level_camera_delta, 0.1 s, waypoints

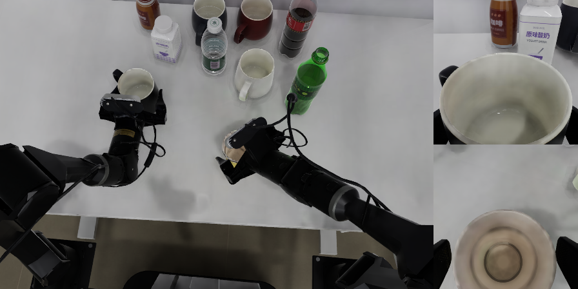R 59 800 272, -44 74 51, 76 0 65, 93. L -167 817 409, 7 33 94, 100 1 -8, 93. Camera 872, 1 94 33, 100 -2 0

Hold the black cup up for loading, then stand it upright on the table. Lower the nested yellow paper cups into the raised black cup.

R500499500501500501478 L499500500499500500481
